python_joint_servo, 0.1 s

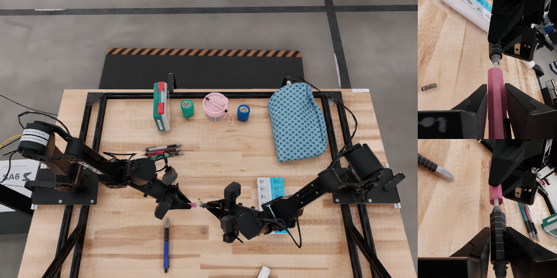R joints 25 116 52 33 43 -24, -85 10 89, 35 86 -38, 75 -2 67, 13. L joints -5 97 21 53 16 -39, -80 83 89, -34 -85 -39, -76 1 65, 13. Camera -305 5 1044, 43 1 -90, 0 -100 -1
right.servo_j([0.442, 2.017, 0.909, 0.574, 0.748, -0.422])
right.gripper.move(0.013)
left.servo_j([-0.088, 1.692, 0.362, 0.919, 0.280, -0.676])
left.gripper.move(0.013)

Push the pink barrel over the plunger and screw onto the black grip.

right.servo_j([0.438, 2.024, 0.921, 0.571, 0.745, -0.427])
right.gripper.move(0.000)
left.servo_j([-0.080, 1.698, 0.372, 0.913, 0.294, -0.669])
left.gripper.move(0.000)
